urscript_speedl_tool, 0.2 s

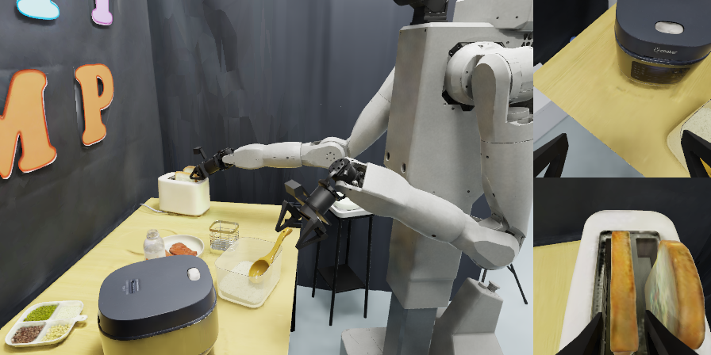R -331 537 1499, -82 50 29, 34 1 94, 32. L 56 432 762, -68 64 -36, -48 -1 88, 89. Base. Head 0 56. Camera 725, 0 34 94, 100 0 0

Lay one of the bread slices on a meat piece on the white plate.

speedl(in_tool([-0.003, 0.004, 0.031, 0.00, 0.00, 0.00]), a=5) # right
rq_move(163) # right
speedl(in_tool([0.000, 0.000, 0.000, 0.00, 0.00, 0.00]), a=5) # left
rq_move(2) # left
set_base([0.000, 0.000, 0.00])
set_head([0.00, 0.00])
